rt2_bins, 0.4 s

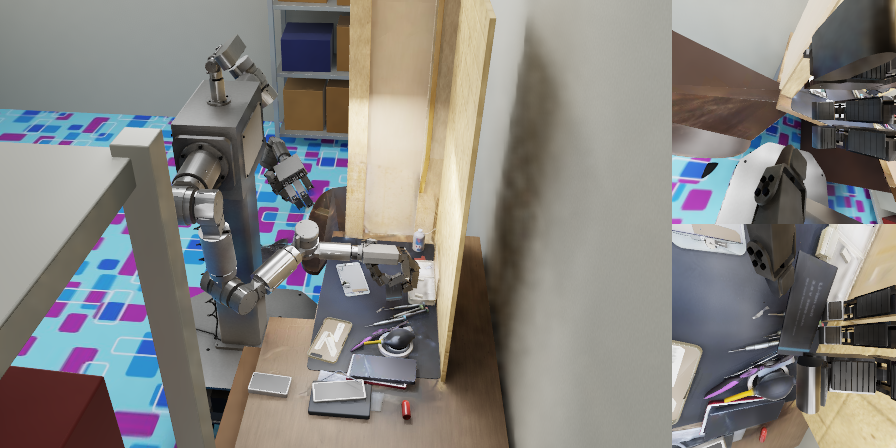R 514 -158 80, 15 -12 -98, -91 36 -18, 45, tips -58 -63 139, -70 -118 137, -45 -132 134, -6 -90 64. L 181 204 111, 22 -2 -98, 71 -68 17, 21, tips -57 92 118, -57 116 114, -34 141 123, -11 105 31. Camera 494 -1623 1291, -8 82 -56, 99 10 0

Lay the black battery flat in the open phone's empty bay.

0 115 113 129 127 129 147 206 128 128 128 128 128 128 128 128 128 128 128 128 128 128 128 128 128 128 211 128 128 128 128 128 128 128 128 128 128 128 128
